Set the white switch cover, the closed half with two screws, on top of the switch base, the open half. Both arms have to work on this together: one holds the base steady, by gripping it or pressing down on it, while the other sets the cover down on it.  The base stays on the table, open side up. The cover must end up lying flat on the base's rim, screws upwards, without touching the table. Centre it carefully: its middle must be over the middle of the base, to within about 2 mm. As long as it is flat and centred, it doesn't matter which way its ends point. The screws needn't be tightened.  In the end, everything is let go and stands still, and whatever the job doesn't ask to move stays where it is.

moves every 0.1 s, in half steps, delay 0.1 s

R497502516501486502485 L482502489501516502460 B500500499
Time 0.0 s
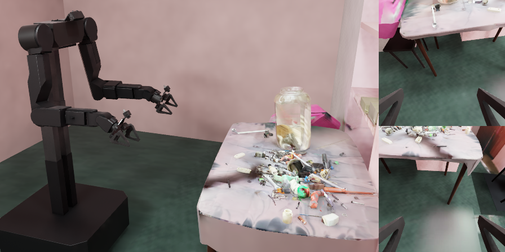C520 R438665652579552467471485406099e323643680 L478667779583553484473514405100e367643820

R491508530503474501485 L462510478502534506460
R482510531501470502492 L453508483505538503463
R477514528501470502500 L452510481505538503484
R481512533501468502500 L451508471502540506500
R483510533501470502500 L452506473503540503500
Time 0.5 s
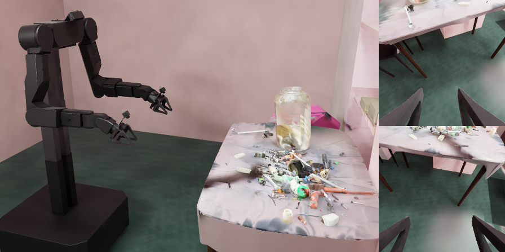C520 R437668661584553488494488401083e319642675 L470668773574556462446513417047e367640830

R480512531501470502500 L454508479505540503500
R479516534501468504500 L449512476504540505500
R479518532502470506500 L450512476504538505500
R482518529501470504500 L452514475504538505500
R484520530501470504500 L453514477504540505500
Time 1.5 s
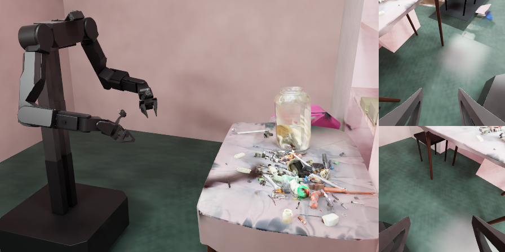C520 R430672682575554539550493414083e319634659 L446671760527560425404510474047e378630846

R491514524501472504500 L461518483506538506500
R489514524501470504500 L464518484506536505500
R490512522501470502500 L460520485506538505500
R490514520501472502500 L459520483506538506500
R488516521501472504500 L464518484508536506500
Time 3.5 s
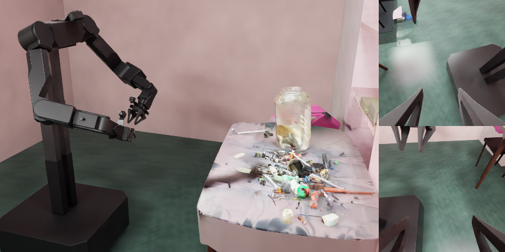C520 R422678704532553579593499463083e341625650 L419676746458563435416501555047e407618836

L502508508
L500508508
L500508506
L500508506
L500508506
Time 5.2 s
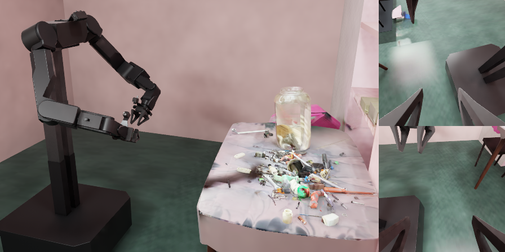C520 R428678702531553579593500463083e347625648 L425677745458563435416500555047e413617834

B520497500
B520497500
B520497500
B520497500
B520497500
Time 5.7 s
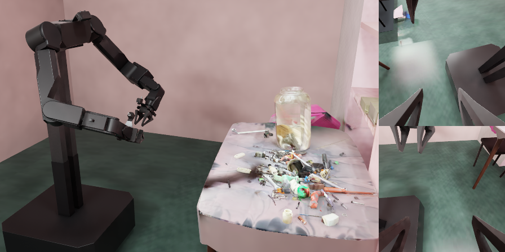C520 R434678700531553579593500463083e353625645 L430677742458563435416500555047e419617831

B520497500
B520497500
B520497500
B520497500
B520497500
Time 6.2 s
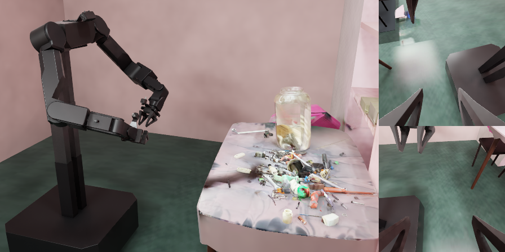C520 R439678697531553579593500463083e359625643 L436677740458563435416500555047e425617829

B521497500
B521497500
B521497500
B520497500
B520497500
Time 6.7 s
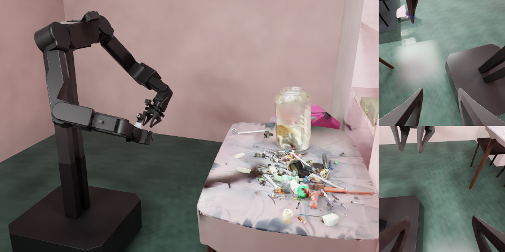C520 R445678695531553579593500463083e365625641 L442677738458563435416500555047e431617826

B520497500
B520497500
B520497500
B520497500
B520497500
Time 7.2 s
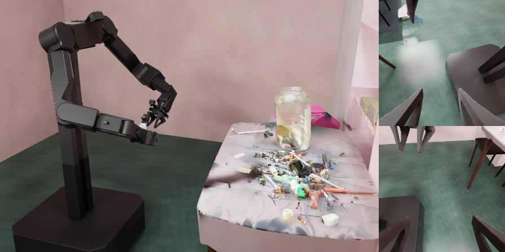C520 R451678692531553579593500463083e371625638 L448677735458563435416500555047e437617824

B520497500
B520497500
B520497500
B520497500
B520497500
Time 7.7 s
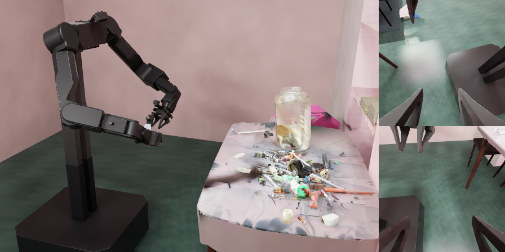C520 R457678690531553579593500463083e377625636 L454677733458563435416500555047e443617822

B520497500
B520497500
B520497500
B520497500
B520497500
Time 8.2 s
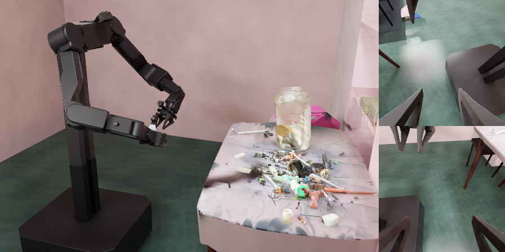C520 R463678688531553579593500463083e382625633 L460677730458563435416500555047e448617819

B520497500
B520497500
B520497500
B520497500
B520497500
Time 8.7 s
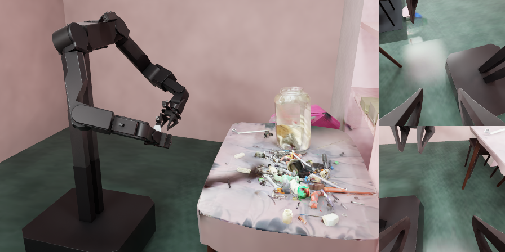C520 R469678685531553579593500463083e388625631 L466677728458563435416500555047e454617817

B520497500
B520497500
B520497500
B521497500
B521497500
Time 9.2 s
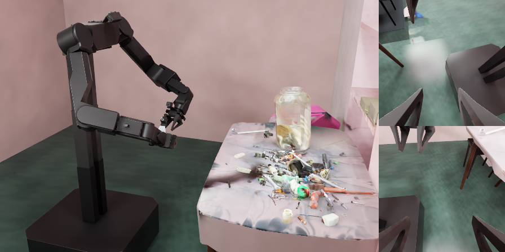C520 R475678683531553579593500463083e394625629 L471677726458563435416500555047e460617814

B521497500
B520497500
B520497500
B520497500
B520497500
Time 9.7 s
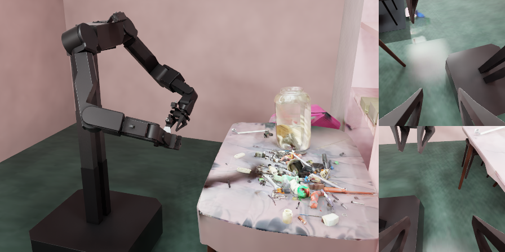C520 R481678680531553579593500463083e400625626 L477677723458563435416500555047e466617812

B520497500
B520497500
B520497500
B520497500
B520497500
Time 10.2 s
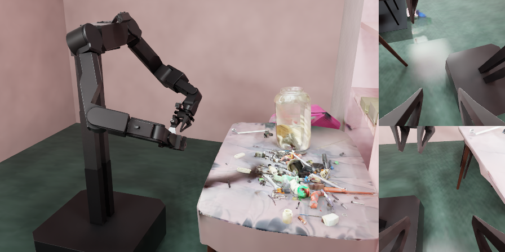C520 R486678678531553579593500463083e406625624 L483677721458563435416500555047e472617810

B520497500
B520497500
B520497500
B520497500
B520497500
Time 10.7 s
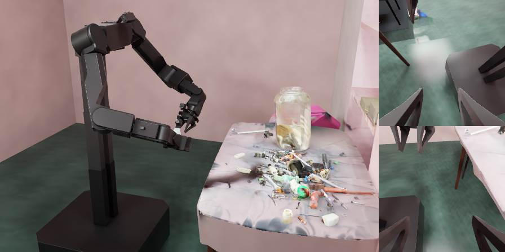C520 R492678676531553579593500463083e412625621 L489677718458563435416500555047e478617807

B520497500
B520497500
B520497500
B520497500
B520497500
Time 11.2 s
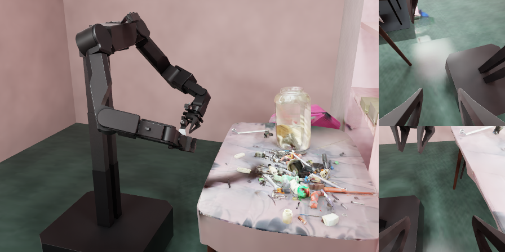C520 R498678673531553579593500463083e417625619 L495677716458563435416500555047e483617805

B520497500
B520497500
B521497500
B521497500
B521497500
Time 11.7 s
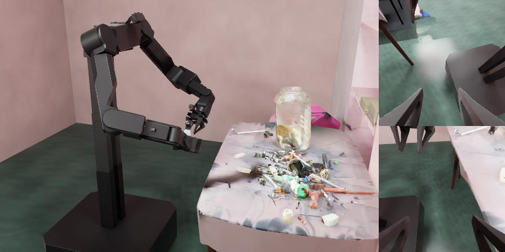C520 R504678671531553579593500463083e423625617 L501677714458563435416500555047e489617802

B520497500
B520497500
B520497500
B520497500
B520497500
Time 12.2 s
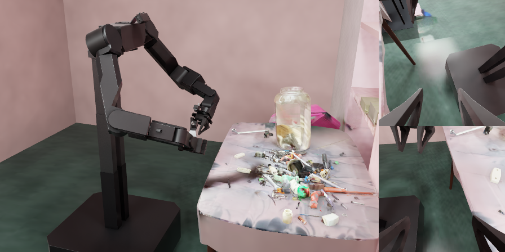C520 R510678668531553579593500463083e429625614 L507677711458563435416500555047e495617800

B520497500
B520497500
B520497500
B520497500
B520497500
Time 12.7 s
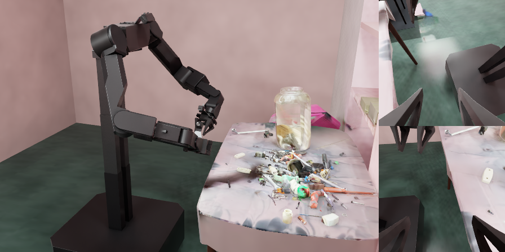C520 R516678666531553579593500463083e435625612 L512677709458563435416500555047e501617798

B520497500
B520497500
B520497500
B520497500
B520497500
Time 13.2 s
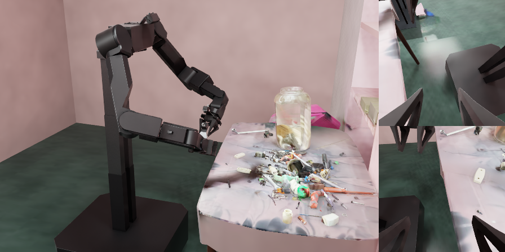C520 R521678664531553579593500463083e441625609 L518677706458563435416500555047e507617795

B520497500
B520497500
B520497500
B520497500
B520497500
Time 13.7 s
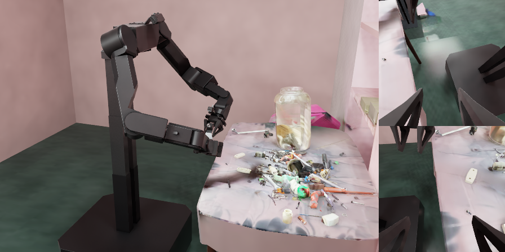C520 R527678661531553579593500463083e447625607 L524677704458563435416500555047e513617793

B520497500
B520497500
B520497500
B520497500
B521497500
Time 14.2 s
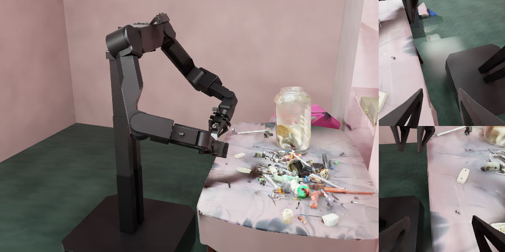C520 R533678659531553579593500463083e453625605 L530677702458563435416500555047e519617790

B521497500
B521497500
B520497500
B520497500
B520497500
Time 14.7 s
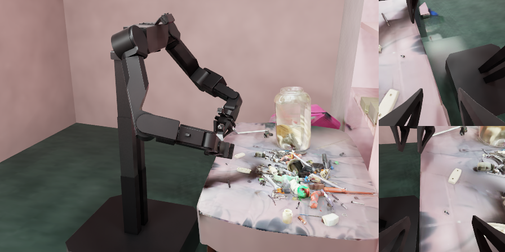C520 R539678656531553579593500463083e459625602 L536677699458563435416500555047e525617788

B520497500
B520497500
B520497500
B520497500
B520497500
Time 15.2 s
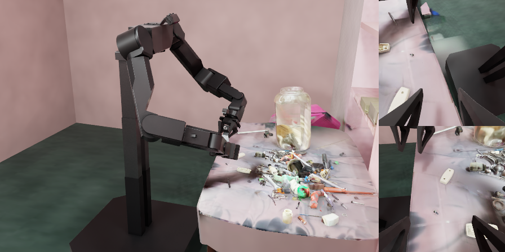C520 R545678654531553579593500463083e464625600 L542677697458563435416500555047e530617786

B520497500
B520497500
B520497500
B520497500
B520497500
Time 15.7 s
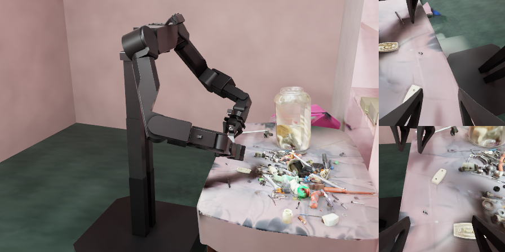C520 R551678652531553579593500463083e470625597 L548677694458563435416500555047e536617783

B520497500
B520497500
B520497500
B520497500
B520497500
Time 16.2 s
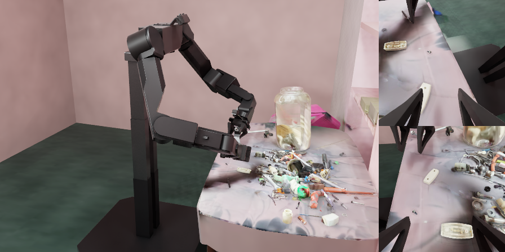C520 R557678649531553579593500463083e476625595 L553677692458563435416500555047e542617781

B520497500
B520497500
B515498500
B511498500
B506499500
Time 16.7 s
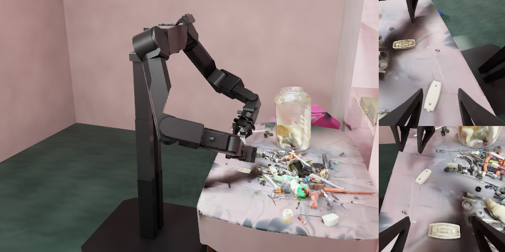C520 R562678647531553579593500463083e481625593 L559677690458563435416500555047e547617779

hold
hold
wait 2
R500516500500502500500 L503518495500504500500
R499532498500506500500 L503536489500508500500
R494546502499506503500 L503548482503508501500
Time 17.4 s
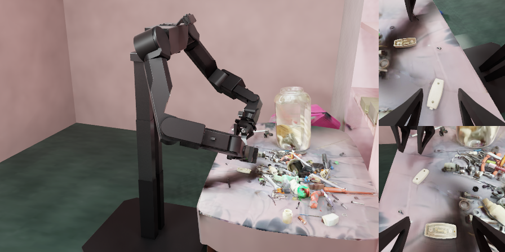C520 R564680646533553578592499462083e482625593 L560679690457564436417501556047e549617777

R492548507499506503500 L500548481503508501500
R489534512 L500530492503506501500
R485532511 L501528497
R488534510 L503530497502502499500
R488536508501502504500 L498532494503504501500
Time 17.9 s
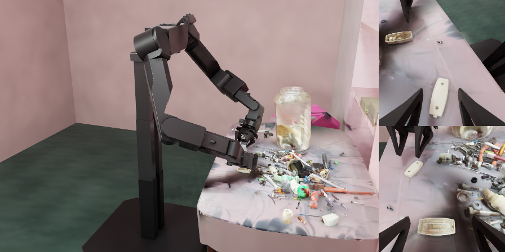C520 R564687645536553577591498458083e483626594 L561688687454564438420501560047e553616770

R492522507 L499520496
R494516508 L502516499
R492520509 L502516499
R493520511 L497520499
R494520508 L497518497
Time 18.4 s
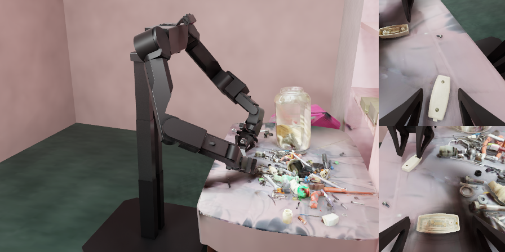C520 R563692645537553576590499457083e484627595 L561692687453564439421501561047e555617766

R496518508 L499518498
R498516507 L500518500
R502508506 L500512500
R504502505 L500506500
R504500505
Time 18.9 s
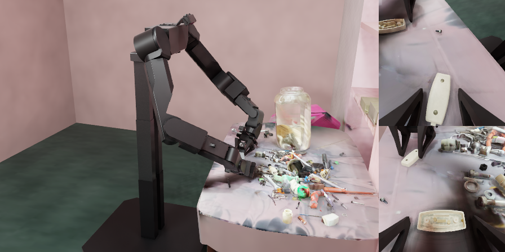C520 R562695645536553576590500457083e485627596 L561696687453564439421501561047e555617764

R502500508
R502500508
R502498508
R502500506
R502498506
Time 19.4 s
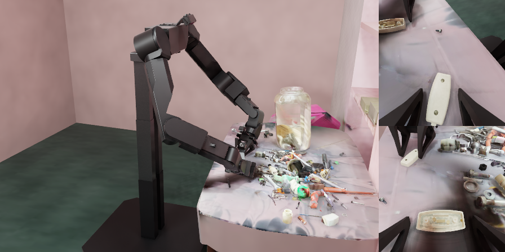C520 R562695645536553576590500457083e485627596 L561696686453564439421500561047e555617764

R502500506
R502498508
R502498506
R502498508
R502498508
R502498508
R502498508 L499496496
R502498508 L498494494
R502498506500498500495 L498494492500500500495
R501498502500498500495 L498492492498500501495
R502498499499500498492 L498492492496500501492
R499500498500500500492 L498492494498500501492
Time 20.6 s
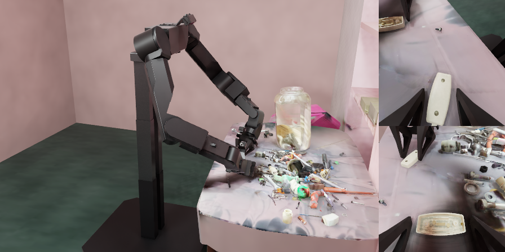C520 R563695646536553577591500458078e486627596 L561696686453565440421500562041e555617763

R498502501500500500492 L498494494498500501492
R497502499500500500492 L498492492496500501492
R496502501500500500492 L498492494498500501492
R496502499498500501492 L498494494498500501492
R496502499501500502492 L500494494498500501492
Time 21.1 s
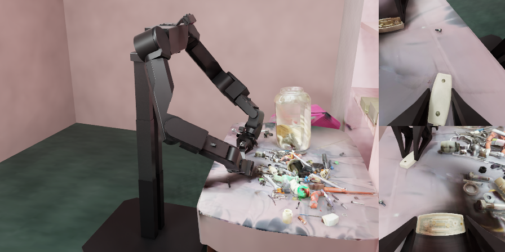C520 R563695646536553577591499458062e486627596 L561696686453565440422500562028e555617763

R496502501501500502492 L498494494498500501495
R498502501500500500495 L499494496498500501492
R498500501500500500495 L499494496498500501495
R496502499501500502506 L499496498498500501495
R496502501 L497488499498500501495
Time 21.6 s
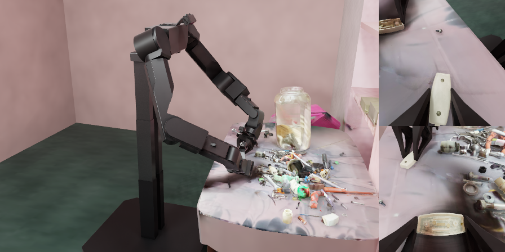C520 R563695646536553577591499458061e486627596 L561696686453565440422500562026e555617763

R497504499 L498480501500500500506
R497504499 L502454480
R497504499 L508432460
R496504499 L513438460491498499500
R496504499 L516460445491492499500
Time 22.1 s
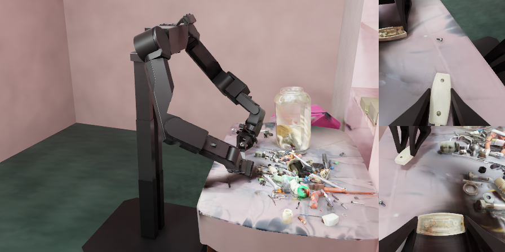C520 R563695646537553577590499457061e486627596 L561690683452566442422498562026e555617763

R496504499 L513478427494484500500
R496504499 L503482430492486502500
R496504499 L503496442495486504500
R496504499 L507510454499484504500
R496504499 L505510455499484504500
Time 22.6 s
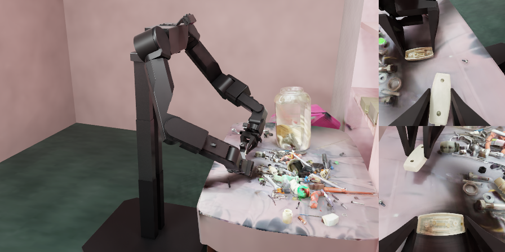C520 R563695646537553577590499457061e486627596 L565686669460566436416502555026e554620756

R497504499 L498500467497490505500
R496504499 L497500478497490505500
R498504501 L504506480499488503500
R496504501 L499504475497490505500
R496502501 L494500475497494505500
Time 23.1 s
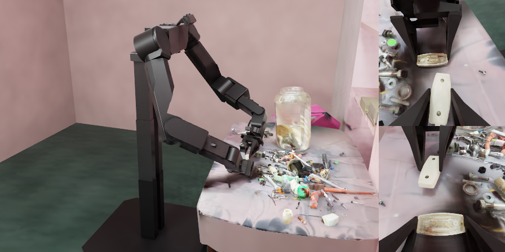C520 R563695646537552577590499457061e486627596 L566687661465566434412502548026e553622751

R496502499 L498500482497494505500
R497502499 L502502487497492503500
L506500486499492503500
L502498485497494503500
L499498484497494503500
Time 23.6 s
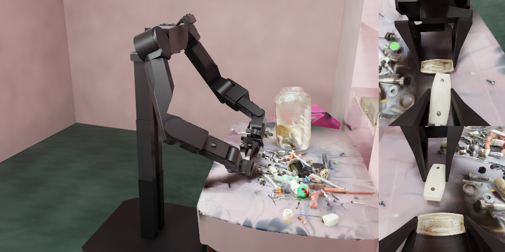C520 R563695646537552577590499457061e486627596 L566688656467566432411501545026e552623747

R498502501 L502498493499494503500
L501496497497496505500
hold
hold
hold
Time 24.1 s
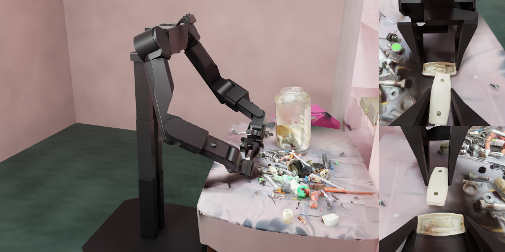C520 R563695646537552577590499457061e486627596 L567688655467565432410501544026e552623746

L497496499
L499496498
hold
hold
L490502480
L481504466
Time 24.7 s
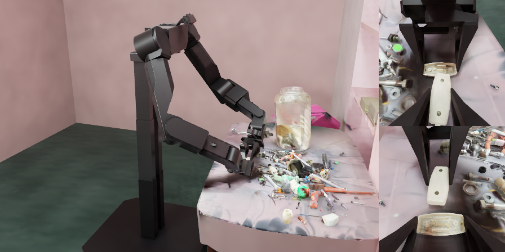C520 R563695646536553577591499458061e486627596 L567688654467565431410501543026e552624745

L477504465
L482508474
L490514487
L488514489
L488512489
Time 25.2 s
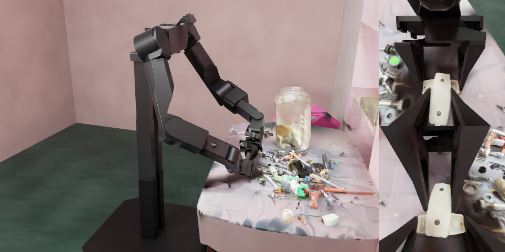C520 R563695646536553577591499458061e486627596 L563689647467564430410500543026e550625740

L489512491
L490512495
L492514496
L493520498
L494518502
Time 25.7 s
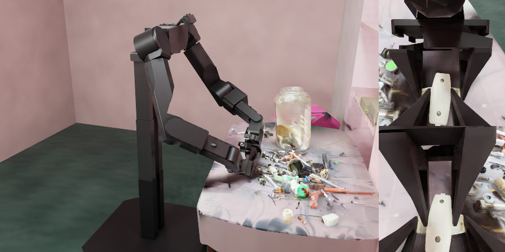C520 R563695646536553577591499458061e486627596 L562690644467563430409500542026e550625737

L497510505
L501504504
L503502501
L501504504
L501502502
hold
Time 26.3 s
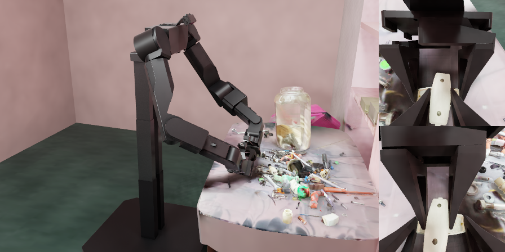C520 R563695646536553577591499458061e486627596 L561692644467563430409499542026e550625736

L503504501
L506508500
L504508501
L503504503
hold
hold
